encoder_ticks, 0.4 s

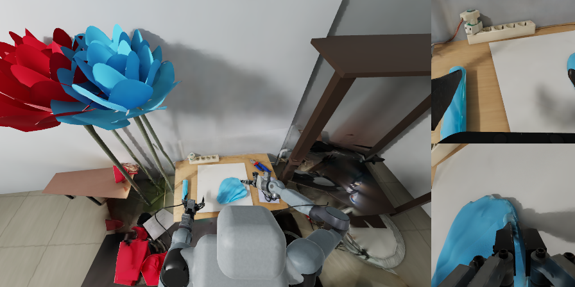R joints -12 40 -51 81 108 -21 -5, 572 -101 24, 45 66 -60, 23 -74 -63, 7. L joints 102 -74 -33 -129 -13 14 1, 414 218 141, 95 -13 -29, -15 -99 -2, 101. Camera -70 75 1249, 64 1 -77, 1 -100 -1
1910,2506,1467,2970,3276,1813,1991,7,3214,1209,1670,584,1905,2212,2057,101

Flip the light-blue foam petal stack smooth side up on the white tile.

1910,2506,1467,2969,3277,1812,1991,0,3214,1209,1670,584,1905,2212,2057,101
